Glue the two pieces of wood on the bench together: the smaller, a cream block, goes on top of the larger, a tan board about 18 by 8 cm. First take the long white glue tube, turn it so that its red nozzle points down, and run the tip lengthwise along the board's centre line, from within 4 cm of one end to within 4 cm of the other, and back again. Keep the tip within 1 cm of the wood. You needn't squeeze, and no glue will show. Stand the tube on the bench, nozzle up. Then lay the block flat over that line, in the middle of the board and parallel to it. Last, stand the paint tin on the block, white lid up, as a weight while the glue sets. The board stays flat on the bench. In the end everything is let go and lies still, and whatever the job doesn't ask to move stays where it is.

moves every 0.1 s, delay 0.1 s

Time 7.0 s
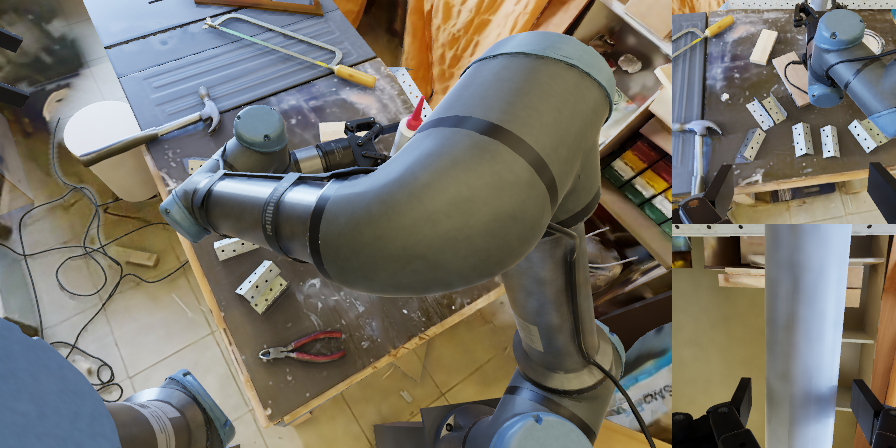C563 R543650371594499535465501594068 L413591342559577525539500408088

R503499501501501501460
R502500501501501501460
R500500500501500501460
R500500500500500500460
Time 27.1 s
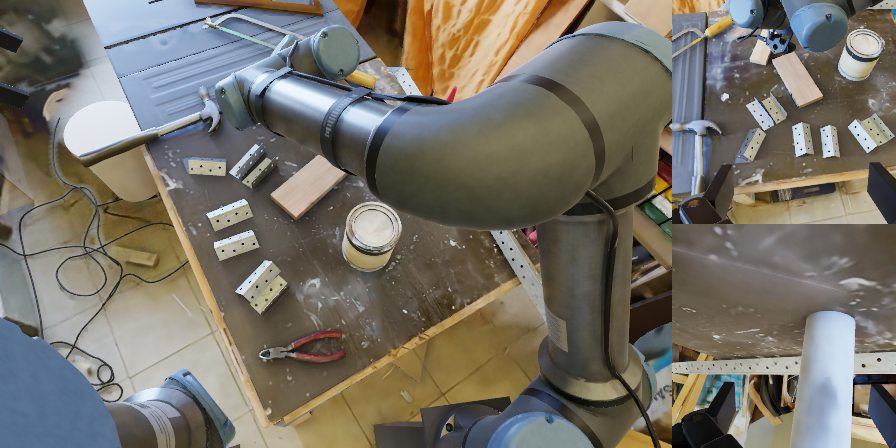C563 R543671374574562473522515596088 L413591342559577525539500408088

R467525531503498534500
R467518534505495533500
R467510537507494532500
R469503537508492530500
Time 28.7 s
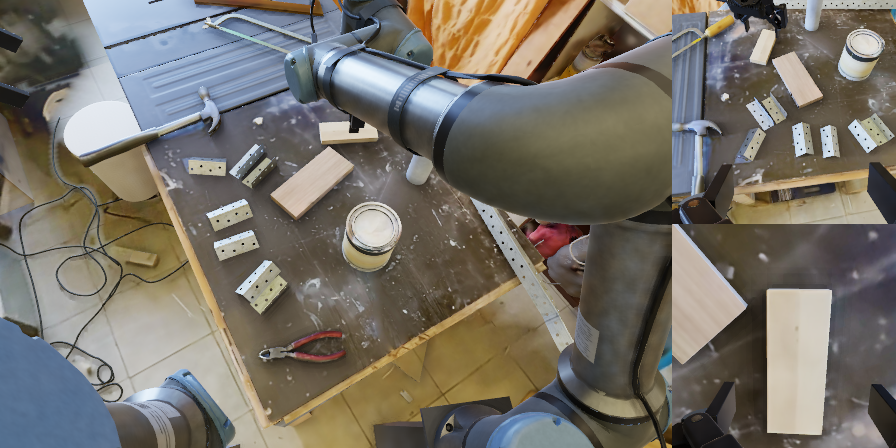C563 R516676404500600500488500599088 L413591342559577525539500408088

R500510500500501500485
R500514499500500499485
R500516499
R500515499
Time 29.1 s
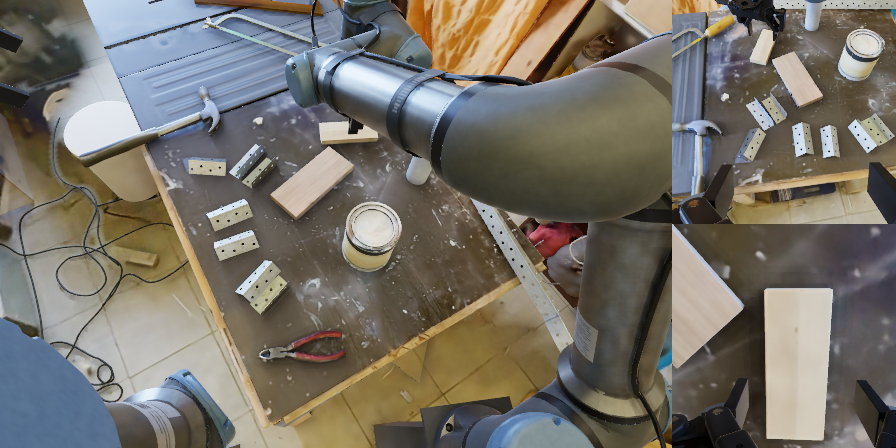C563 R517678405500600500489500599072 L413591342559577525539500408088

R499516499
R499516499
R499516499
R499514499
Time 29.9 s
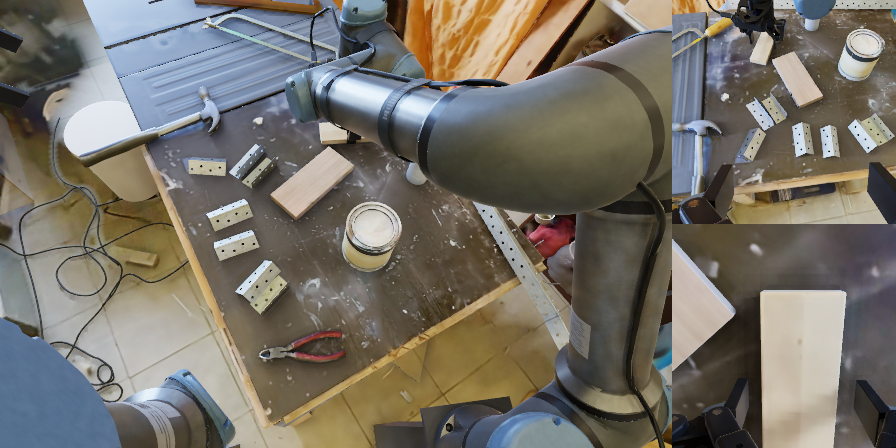C563 R516686404500600500488500599072 L413591342559577525539500408088

R500503499500500500460
R499502500500500500460
R499502500499500500460
R500502500499500500460
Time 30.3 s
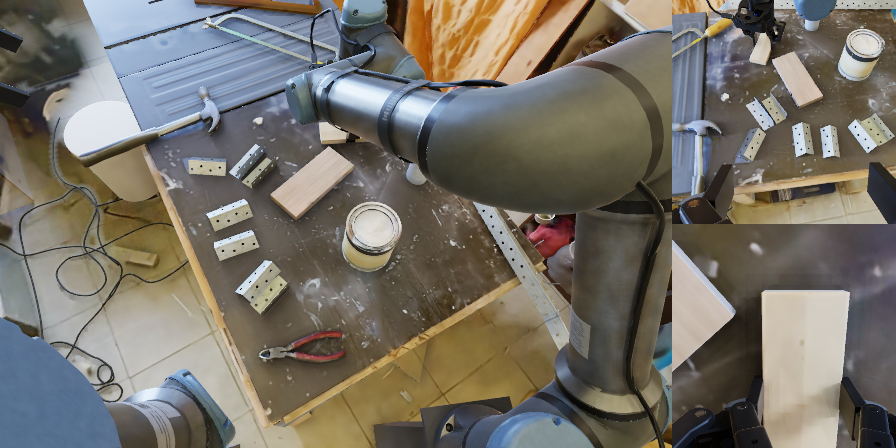C563 R516687404500600500488500599052 L413591342559577525539500408088

R500502499499500500460
R501502499500500500460
hold
hold
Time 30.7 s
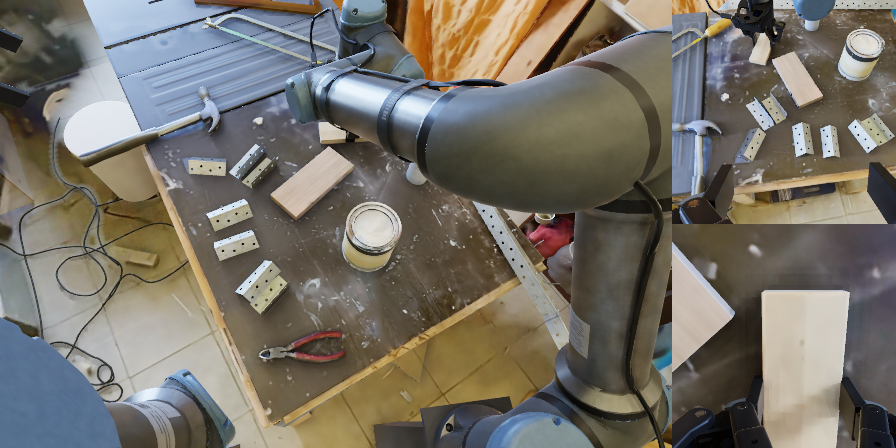C563 R516687404500600500488500599052 L413591342559577525539500408088

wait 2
R500496499
R500490499
R501484499
R499480501
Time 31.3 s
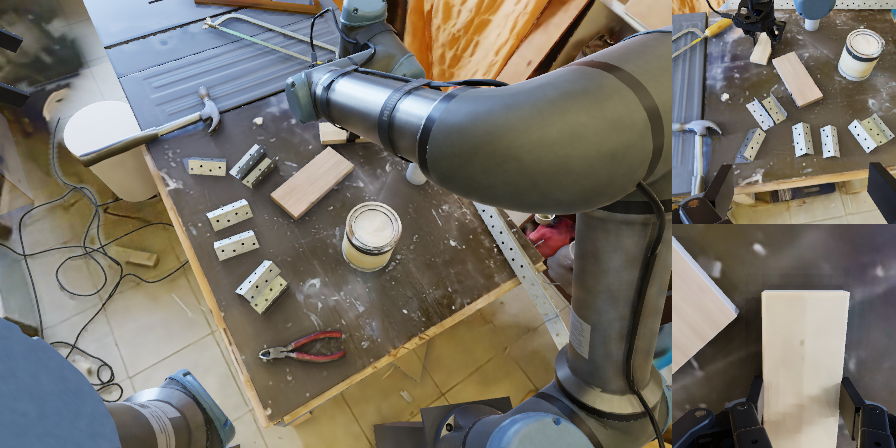C563 R516686404500600499488501599052 L413591342559577525539500408088

R499481501
R499481501
R499481501
R499480501
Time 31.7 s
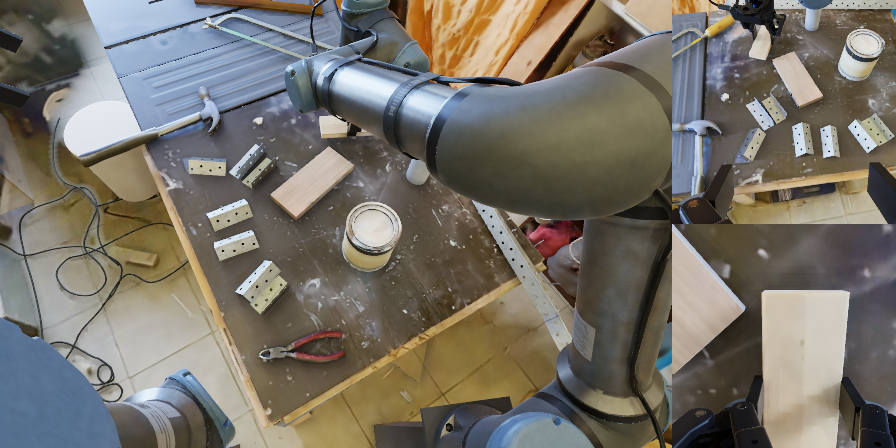C563 R516680404500600499488501599052 L413591342559577525539500408088

R499487501
R499492501
R499497501
R500497501
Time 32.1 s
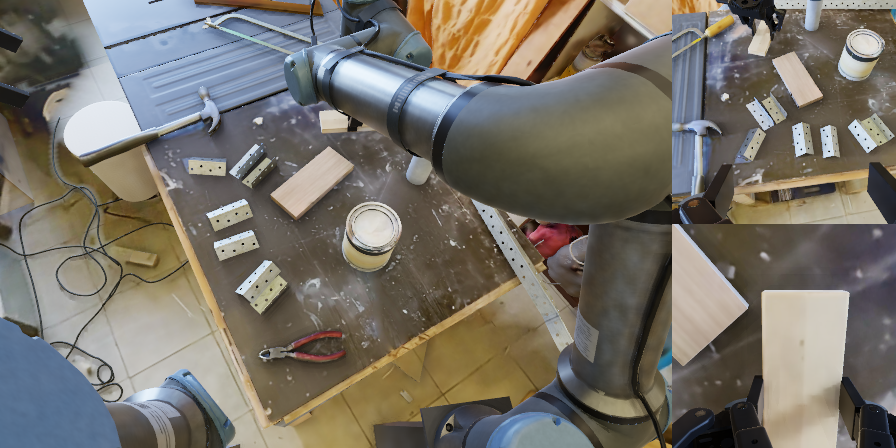C563 R516676404500600500488500599052 L413591342559577525539500408088

R500497501
R500497501
R500498501
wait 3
R494500493500495500490
R479501474500484500490
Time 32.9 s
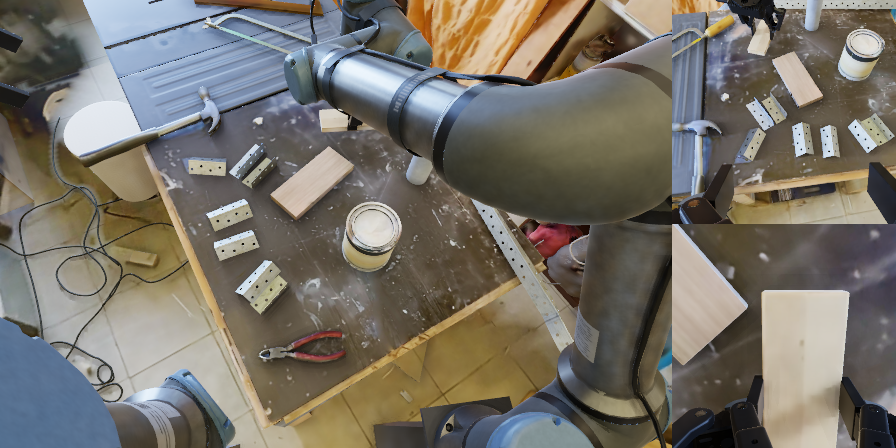C563 R516676404500600500488500599052 L413591342559577525539500408088

R462502447500469500490
R453504427500458500490
R456505420500454500490
R465506427500458500490
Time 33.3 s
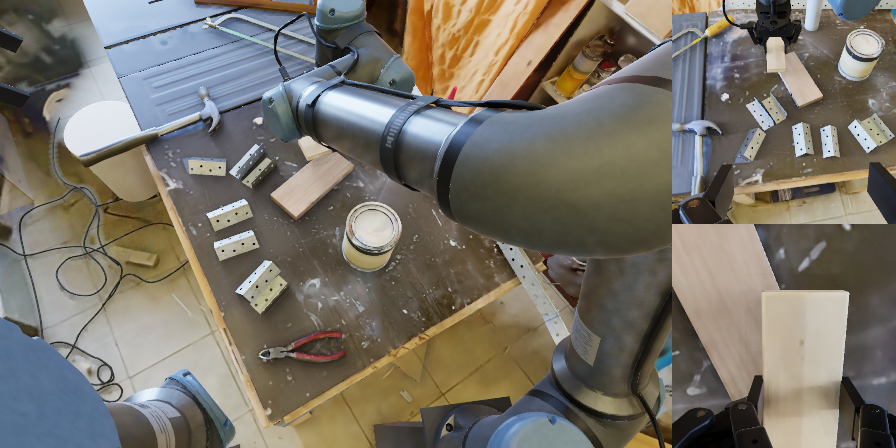C563 R504677386500600500452500588052 L413591342559577525539500408088

R478504448500471500490
R490502475500486500490
R498501494500497500490
hold
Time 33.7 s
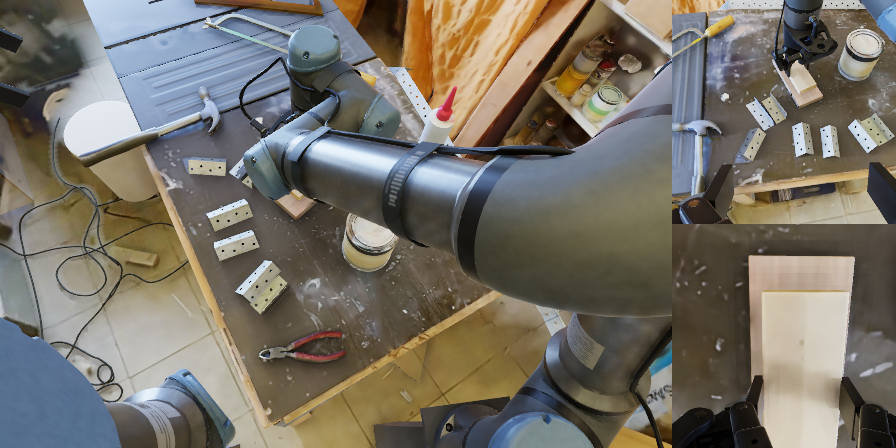C563 R496678369500600500426500567052 L413591342559577525539500408088

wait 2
R500504500
R500507499
R501510499
R501511499
R500509499
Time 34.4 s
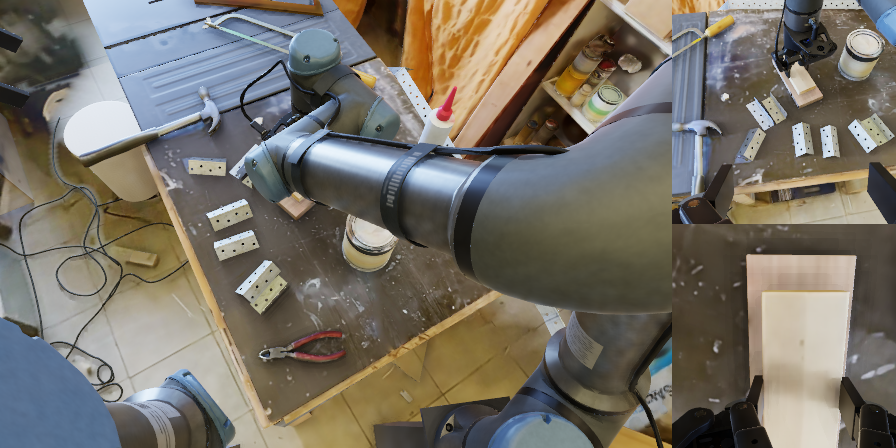C563 R496679369500600500426500568052 L413591342559577525539500408088

R500508499
R500507499
R500507499
R501506499500500500536
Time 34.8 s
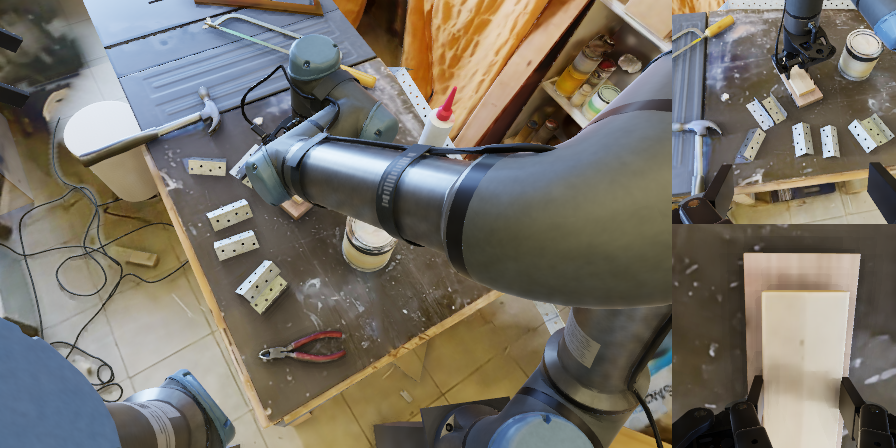C563 R496681369500600500426500568052 L413591342559577525539500408088

R501504499500500500536
R501503499500500500536
R500502500499500499530
R500502500499500499516
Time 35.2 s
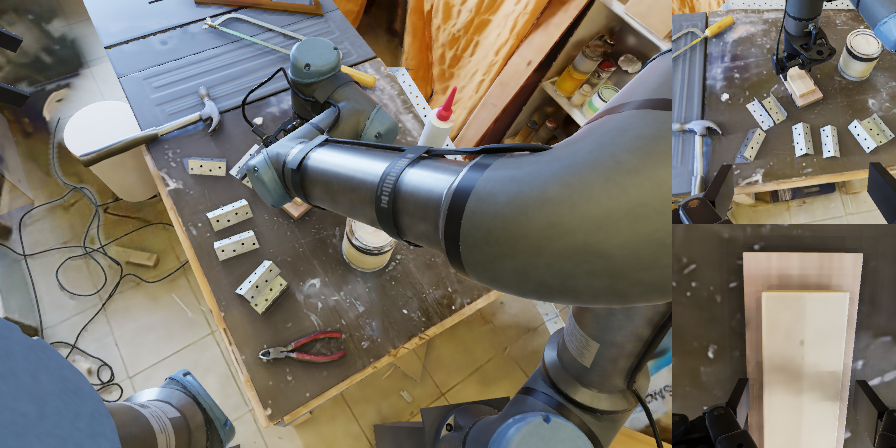C563 R496682369500600500426500568078 L413591342559577525539500408088

hold
R500495499
R500489499
R500484499
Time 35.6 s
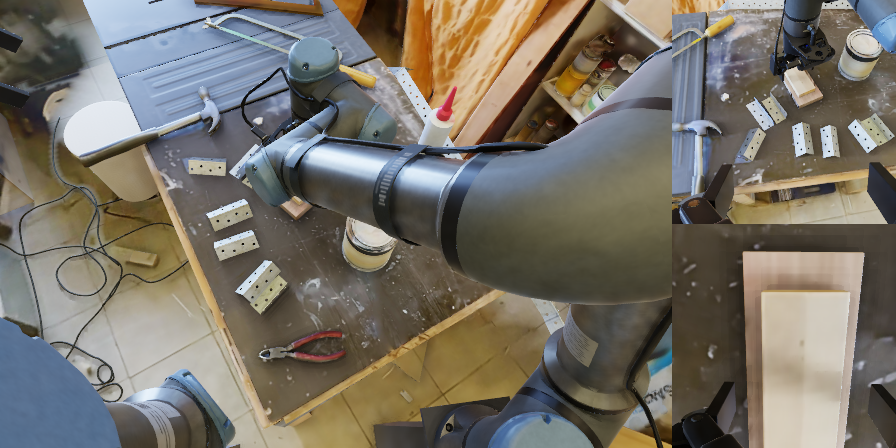C563 R496682369501600500426501568088 L413591342559577525539500408088

R499482501
R499482501
R499482501
R499482500
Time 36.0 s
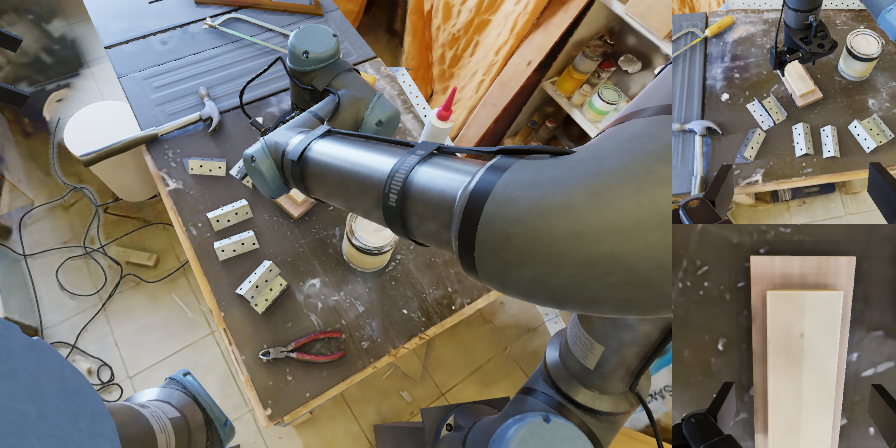C563 R496677369501600499426501568088 L413591342559577525539500408088

R499482500
R499487500
R499493501
R499498500
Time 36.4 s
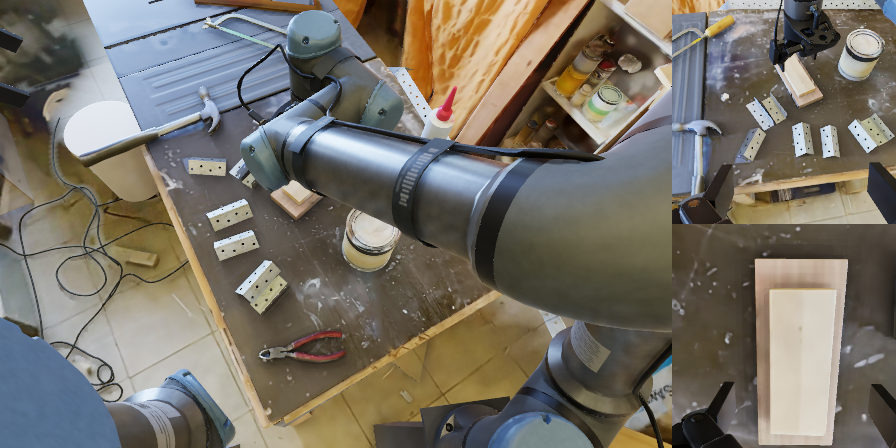C563 R496672369501600499426501568088 L413591342559577525539500408088

R499498500
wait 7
R510493497500506504500
R534477488497520513500
R561457474494537523500
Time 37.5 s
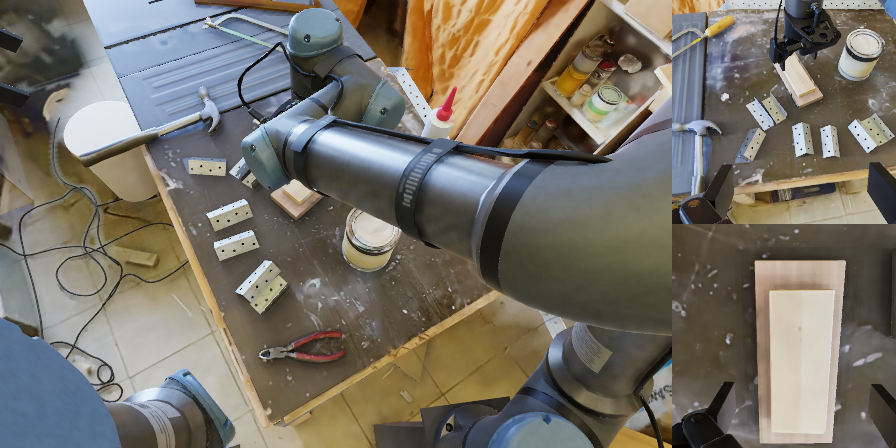C563 R498670368498600499429499571088 L413591342559577525539500408088

R575445462491547530500
R568446457491545529500
R547462466494531521500
R522482482497515510500
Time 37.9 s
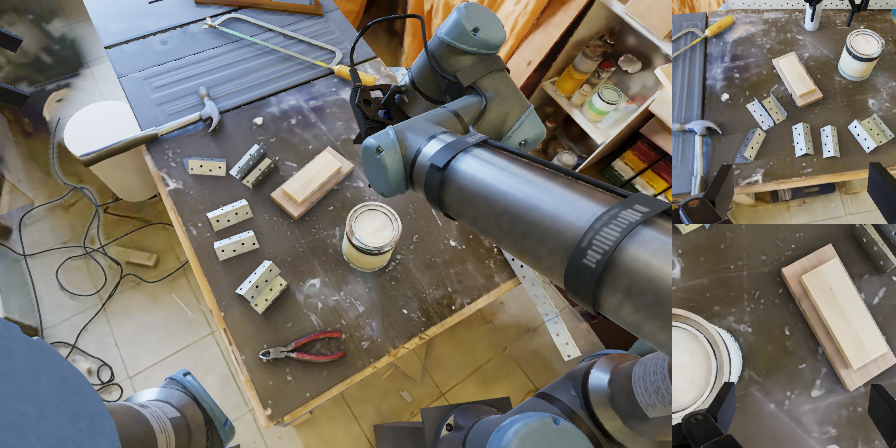C563 R521652355464593500476491597088 L413591342559577525539500408088

R506496496499504503500
hold
hold
R501502500
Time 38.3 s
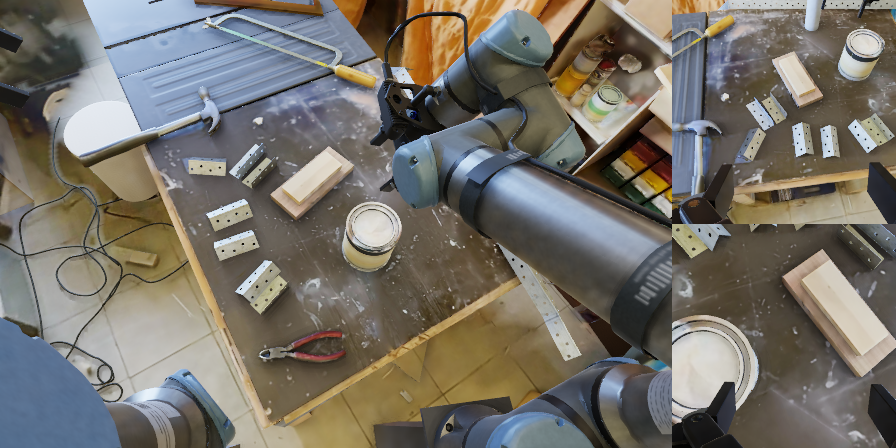C563 R525649353459591502484491598088 L413591342559577525539500408088

R501502500
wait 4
R504504495500502501500
R514513484499508506500
R526522467497516512500
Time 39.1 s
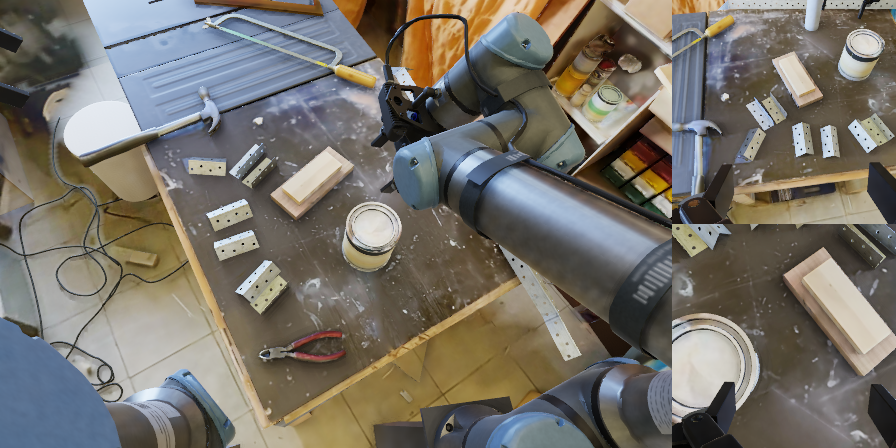C563 R526651352458591502486492599088 L413591342559577525539500408088

R535526452495522518500
R535524444495523519500
R530519445495520517500
R519511460497513511500
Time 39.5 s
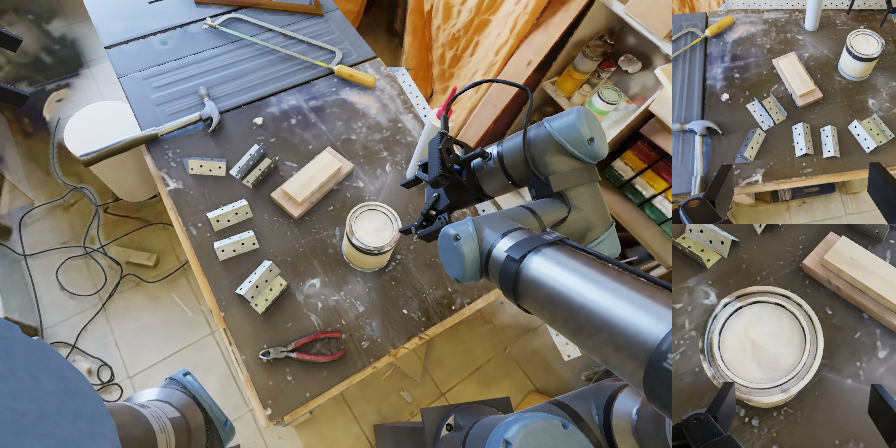C563 R537660335442581510512497599088 L413591342559577525539500408088

R508504480498506505500
R501499496
hold
hold
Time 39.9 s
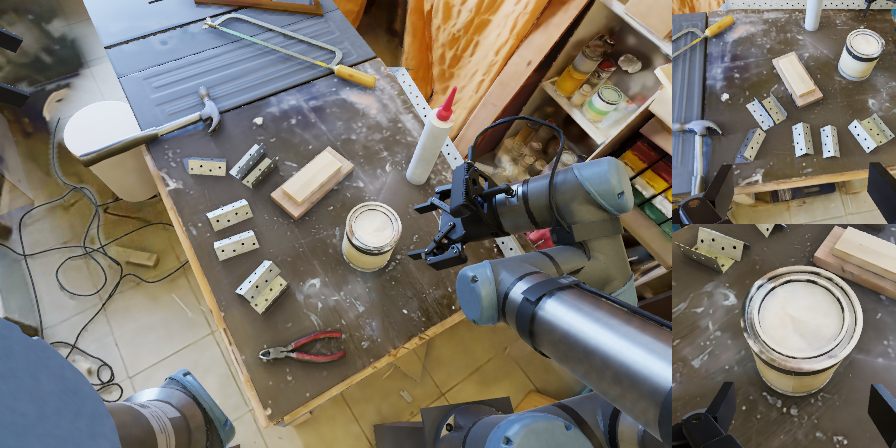C563 R540662327437577513521501598088 L413591342559577525539500408088

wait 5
L503504502
L513514509500503500500
L529529518500507500500
L548545526500511500500
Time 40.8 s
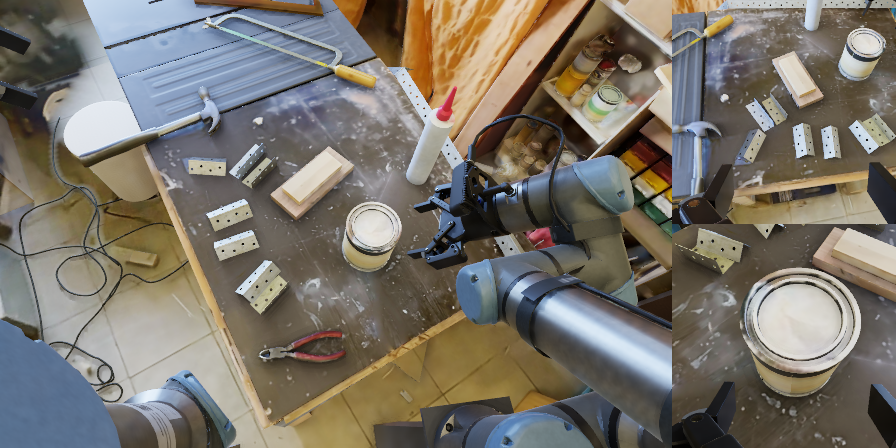C563 R540661327437577513521500598088 L416594344560577524537500407088

L566558529500514500500
L583568526500516500500
L598575518500518500500
L609579506500519500500
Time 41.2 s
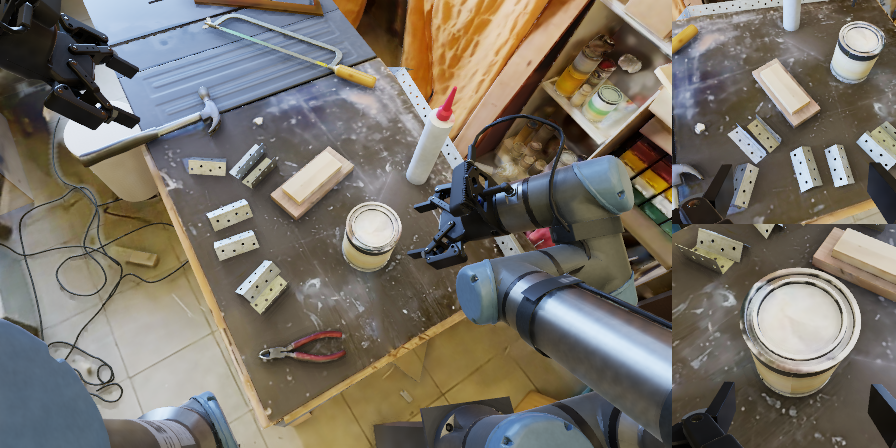C563 R540661327437577513521500598088 L440615353563577513520500402088

L614578493500519500500
L613575479500519500500
L607569467499517500500
L596562459499516499500
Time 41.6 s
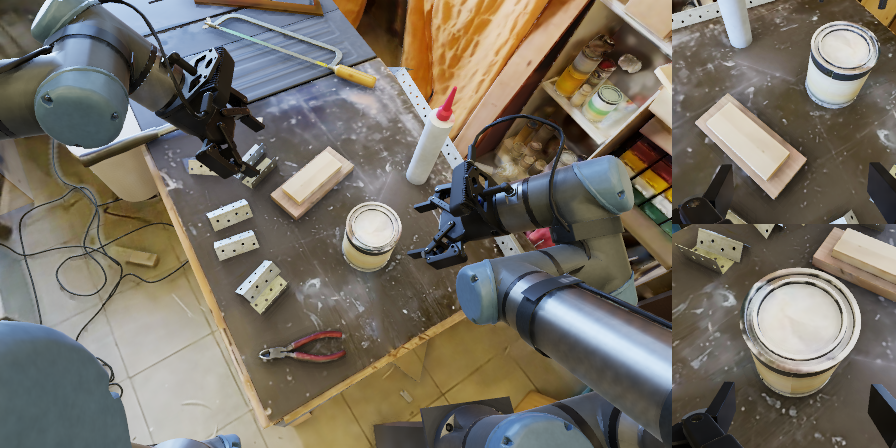C563 R540661327437577513521500598088 L480643350564577498497500400088

L579551457499513499500
L558538462500511499500
L536523475500506500500
L516510489
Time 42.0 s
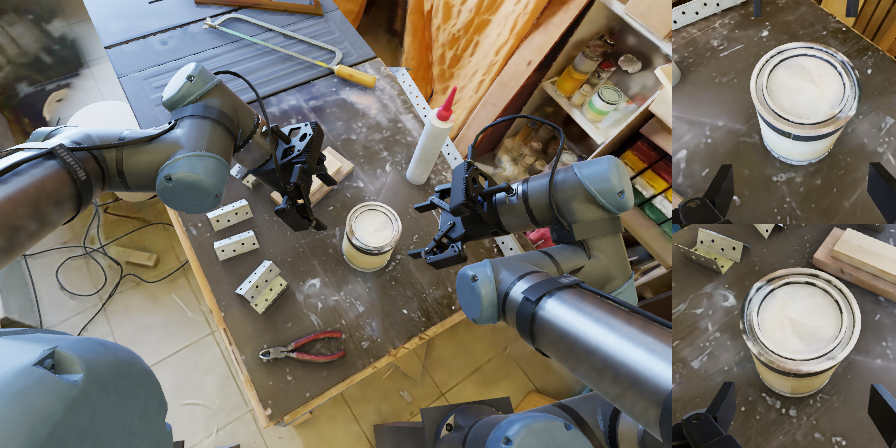C563 R540661327437577513521500598088 L507660336563576488481500402088

L504503497
hold
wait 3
R497504500 L503504499
R494508501 L506507499
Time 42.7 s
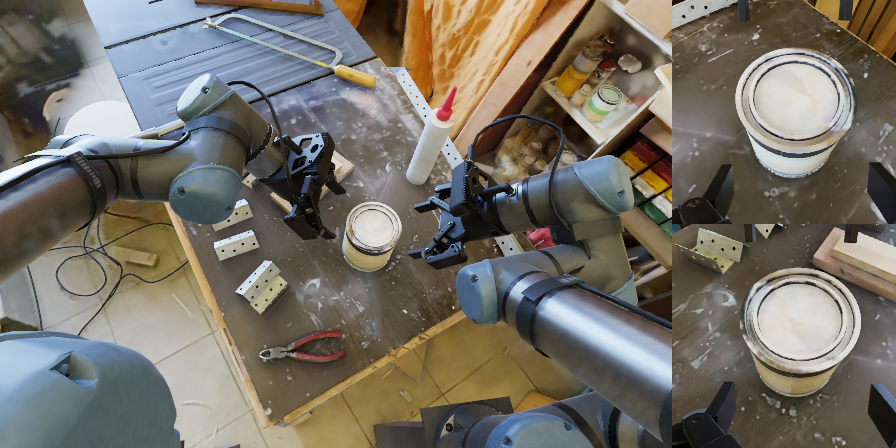C563 R540661327437577513521500598088 L509661334563577487480500402088

R492512501 L509511498
R492512501 L509511498
R492512501 L509511498
R492511501 L509511498
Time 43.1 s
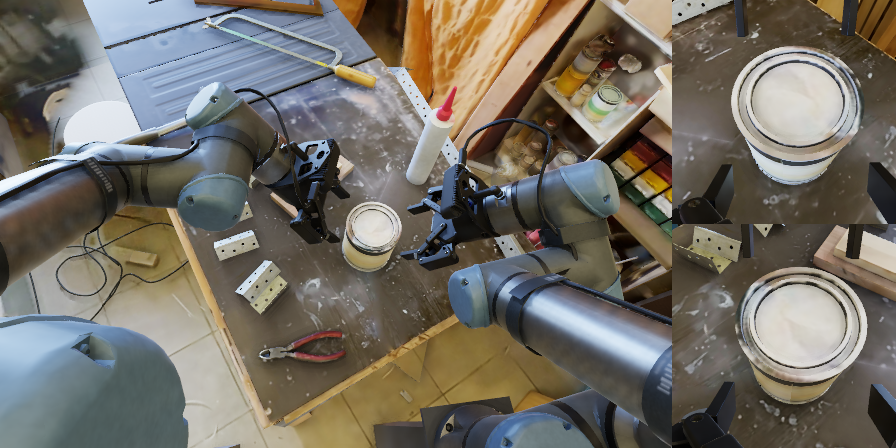C563 R537664328437577513521500598088 L512665333563577487480500402088

R492512501 L510511498
R492512501 L510511498
R492512501 L509511498
R492511501 L509511497
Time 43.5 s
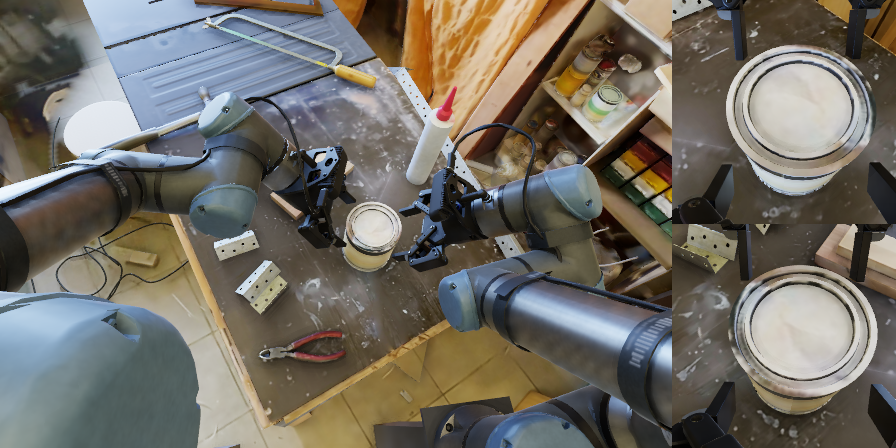C563 R534668329437577513521500598088 L515668333563577487480500402088

R492510501 L508510498
R493509501 L508508498
R496507500 L505506499
R498505500 L504504498
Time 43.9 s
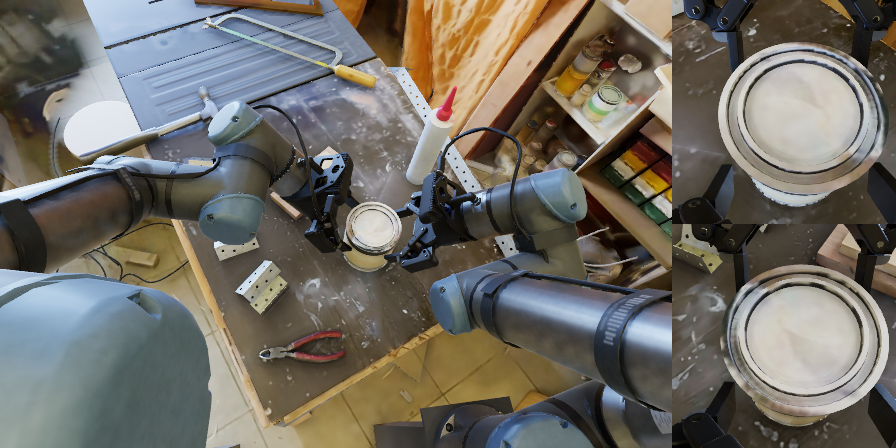C563 R532671329437577513521500598088 L517672332563577487480500402088

R499503499500500500495 L502502499500500500494
R499501500500500500495 L501501499500500500494
R500500499500500500490 L500500500500500500489
R500500499500500500493 L501500500500501500493
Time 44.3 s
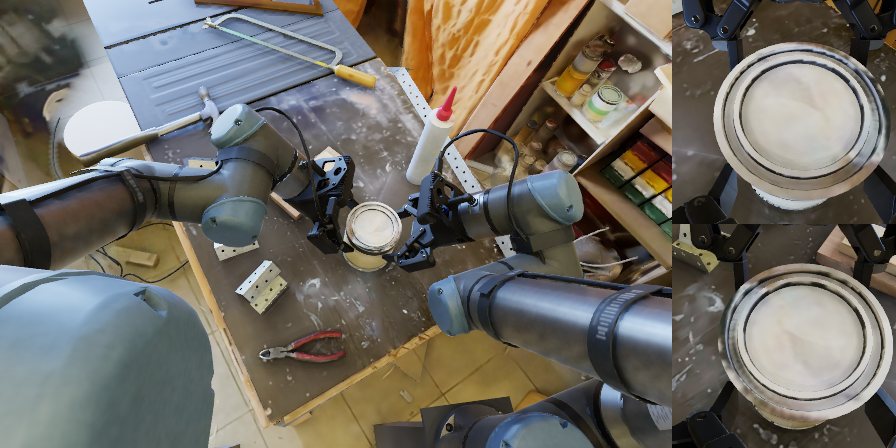C563 R531672330437577513521500598084 L518672332563577487480500402084

R500500499500500500486 L501499500500501500486
R500500499500500500486 L501499500500500500486
R500494499500500500466 L501494500500500500466
R500489499500500500466 L501488500500500500466
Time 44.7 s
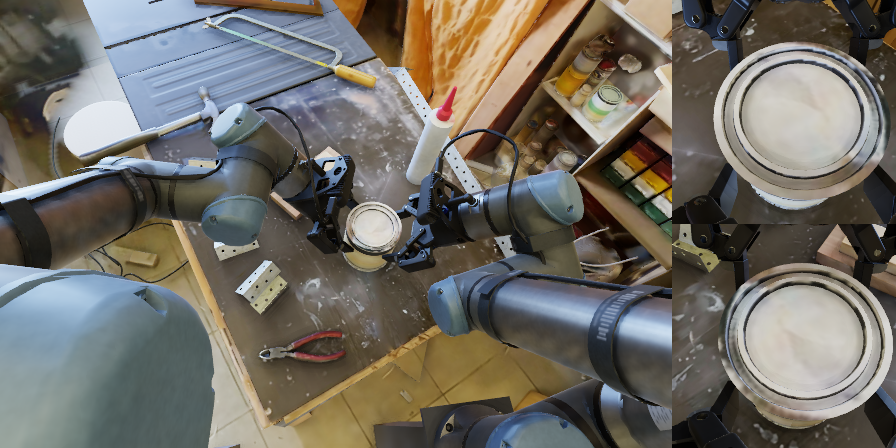C563 R531672329438577513521500598084 L518672332563577486479500402083

R499484500500500501467 L501483500500500500467
R499483501 L501482501
R499483500 L501482501
R499483500 L502482501
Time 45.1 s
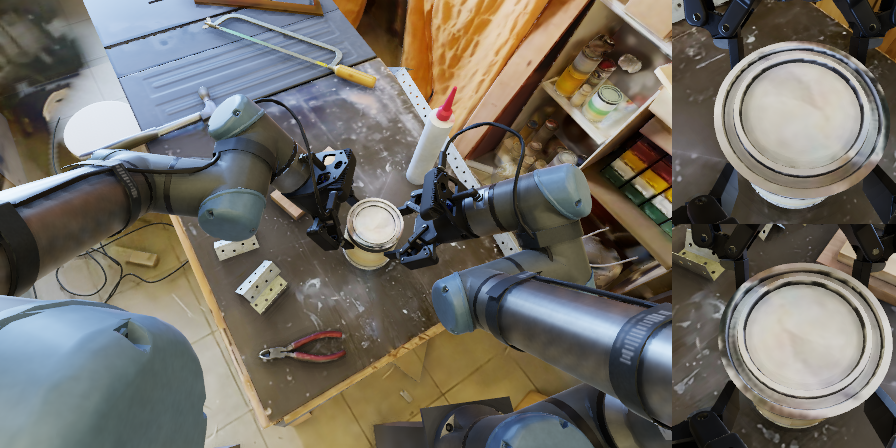C563 R531667329437577513521500598084 L518667332563577486480499402083

R499483500 L502483501
R499483501 L501483501
R499488500 L501488501
R499494500 L501493501
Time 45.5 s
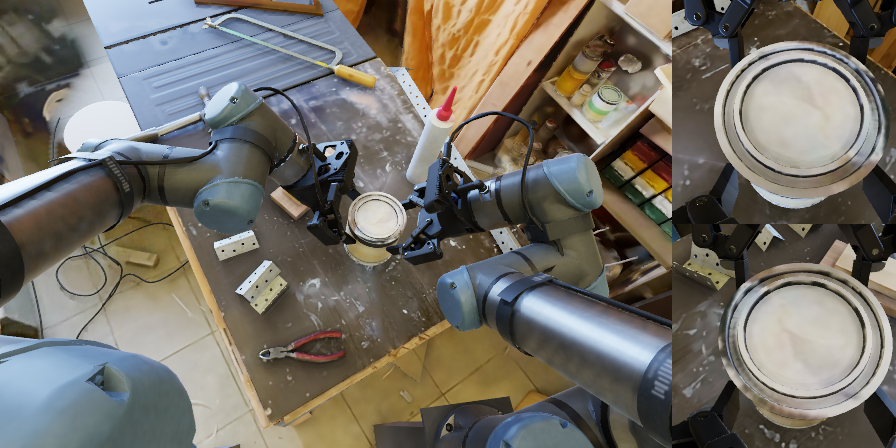C563 R531662329437577513521500598084 L518662332563577486480499402083

L502498501
L502498501
L502498501
L502498501
L502498501
L502498501
L502498501
L502498501
L502498501
L502498501
L502498501
R496498504 L498497505
R492496509 L495496509
R489496512 L492496513
R490497512 L492496513
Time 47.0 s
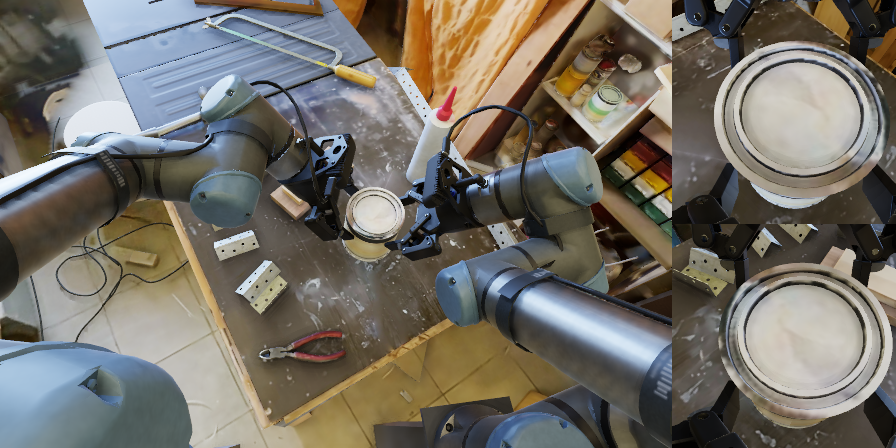C563 R530661331437577514521500598083 L516661334563577486480499402083

R490498512 L492497513
R489498513 L492497513
R489499513 L492498513
R490499512 L492498513
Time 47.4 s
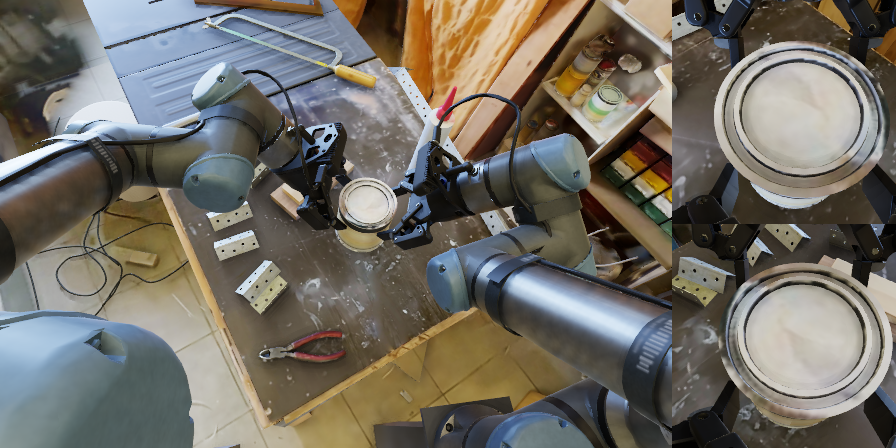C563 R527660335437577513521500598083 L513660338563577486480499402083

R490499512 L493499513
R490499512 L493499513
R489499513 L492499513
R489499513 L492499513
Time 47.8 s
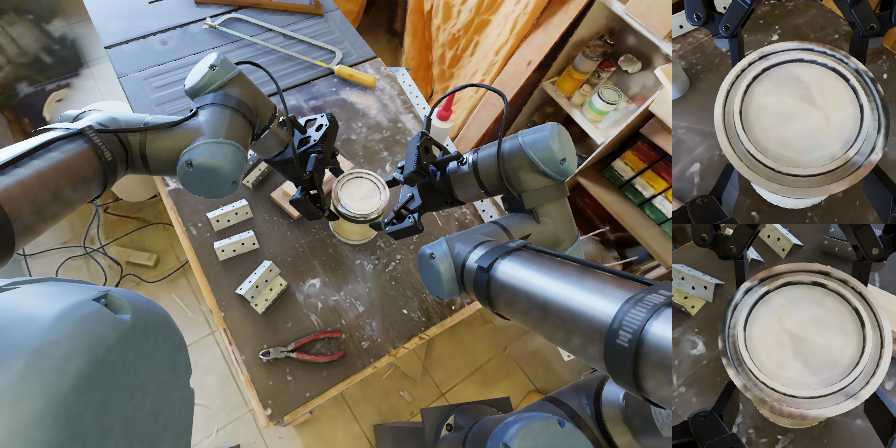C563 R524660340437577514521500598083 L510660342563577486480499402083

R489499512 L492499513
R490499512 L492499513
R489499512 L492499513
R489499513 L492499513
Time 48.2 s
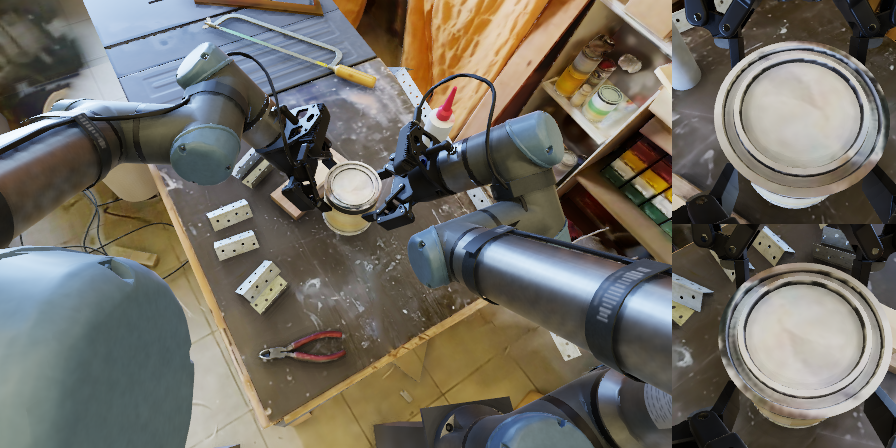C563 R520660344437577514521500598083 L507660347563577486480499402083

R489500513 L492499513
R489499513 L492499513
R489500512 L492499513
R490499512 L493499513
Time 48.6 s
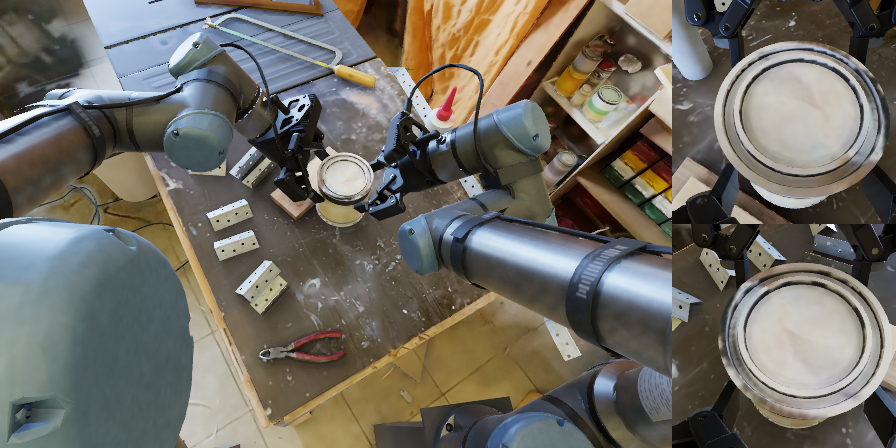C563 R517660349437577513521500598083 L503660351563577487480499402083

R490500512 L493499513
R490499512 L492499513
R489500512 L492500513
R489499512 L492499513
